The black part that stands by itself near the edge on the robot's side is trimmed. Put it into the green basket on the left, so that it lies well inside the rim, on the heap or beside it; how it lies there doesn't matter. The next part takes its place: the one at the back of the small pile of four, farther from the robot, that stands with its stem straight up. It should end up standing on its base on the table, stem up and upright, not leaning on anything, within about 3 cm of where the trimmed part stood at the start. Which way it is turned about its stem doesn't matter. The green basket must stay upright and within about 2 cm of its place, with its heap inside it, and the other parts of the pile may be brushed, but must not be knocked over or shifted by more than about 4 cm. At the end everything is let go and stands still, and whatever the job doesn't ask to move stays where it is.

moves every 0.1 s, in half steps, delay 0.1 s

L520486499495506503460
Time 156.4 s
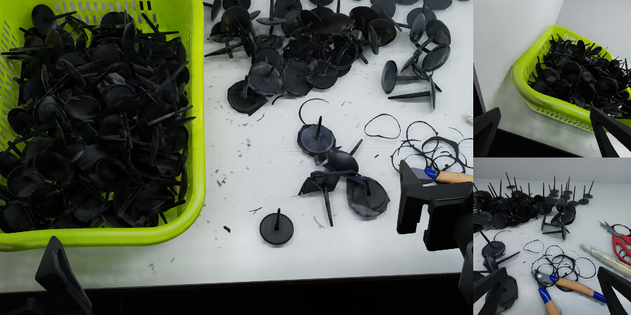C563 R557679346490538592599498512099e583673228 L443673315486533593592469525099e461672195

L541476495489514507460
L561458498491518509460
L568456501490520511470e475504519
L570458505491520509486e470506526
L573462510492524511500
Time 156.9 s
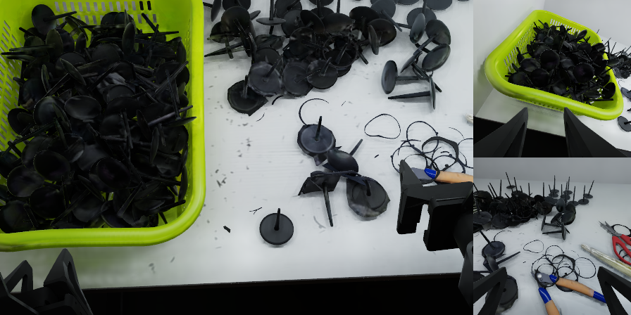C563 R557679346490538592599498512099e583673228 L457669313496545589596478515034e460672197

L571470512490520511500
L573480512489520509500
L576484516491520507500e493508550
L578490519491520509500e493508554
L578498517489524509500
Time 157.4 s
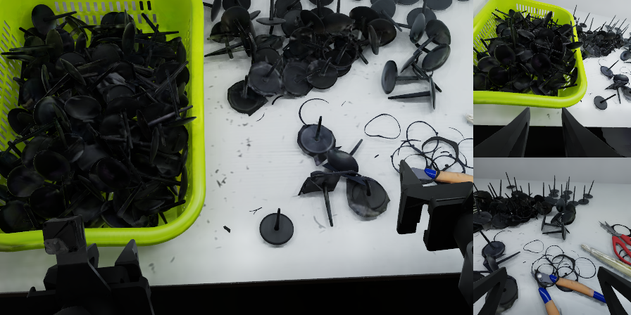C563 R557679346490538592599498512099e583673228 L475665316507554584599487501035e458674207

L568508517486520510500
L570520520486520510500
L578520521487520506500e500502559
L574526520485520508500e495502564
L569528524486522512500
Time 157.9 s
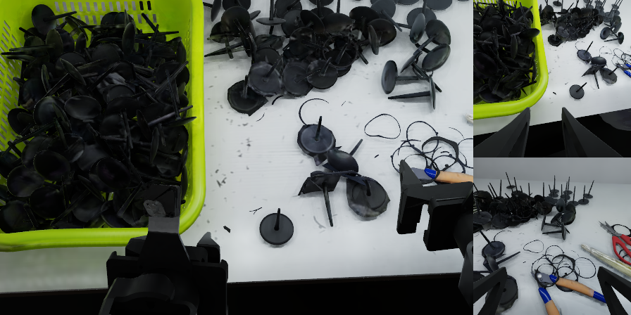C563 R557679346490538592599498512099e583673228 L492668319516564575599492485035e458675218

L556534522486518512500
L539526513489512509500
L535520513491510505500e493496539
L533518513493510505500e486496541
L530520514493512507500
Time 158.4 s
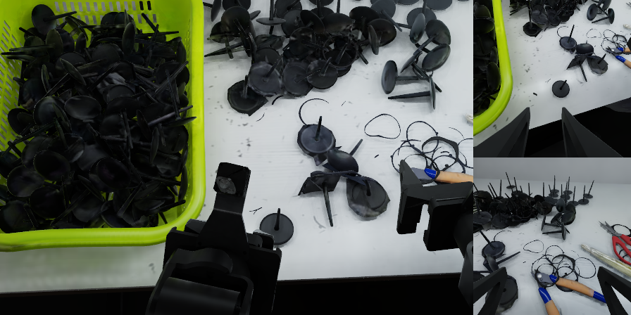C563 R557679346490538592599498512099e583673228 L503674322520571568597497474035e458675228

L515524510493508507500
L513522506493508505500
L513516506494506503500e484496526
L513512508495506503500e482494528
L509512509497508506500
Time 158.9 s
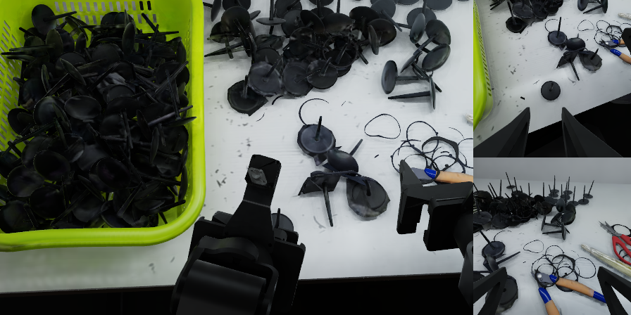C563 R557679346490538592599498512099e583673228 L507677324521574564595499470035e457674233

L507514505495506503500
L508514503495504503500
L505508505
L503504505e490496515
Le490496513
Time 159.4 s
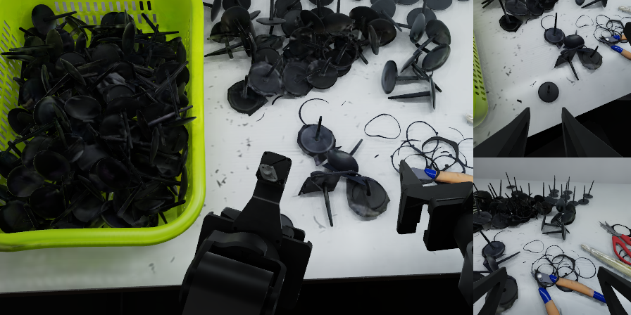C563 R557679346490538592599498512099e583673228 L508679325522575562595499468035e455674236

hold
L494506501
L494506501
L494504501
L496502501
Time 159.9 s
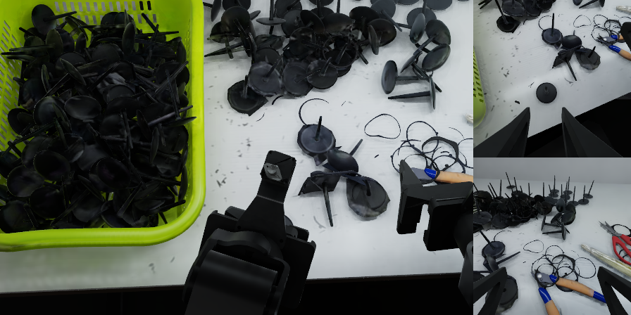C563 R557679346490538592599498512099e583673228 L508679325522576562594500467035e455673237

hold
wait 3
L504516513
L509528523
L511536524
L511520512
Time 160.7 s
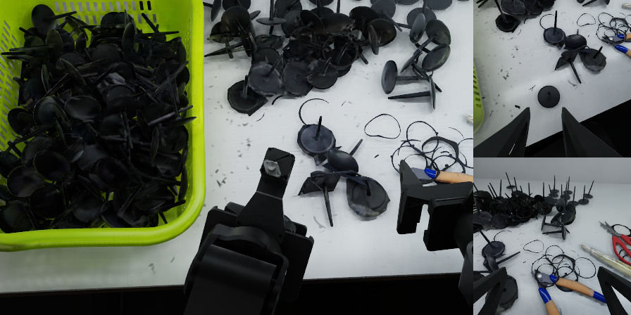C563 R557679346490538592599498512099e583673228 L508684328521576562595501467035e454673239

L513514510e496496518
L515510512e495494522
L512512514
L503518506
L505518505
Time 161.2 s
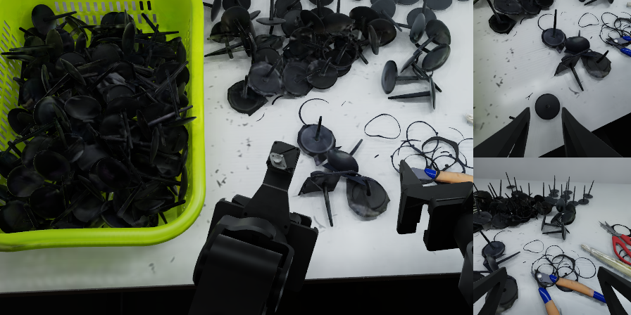C563 R557679346490538592599498512099e583673228 L510687331522576561594500467035e453672242

L507514509
L509510509e494494517
L509508507e494494517
L506504503
hold
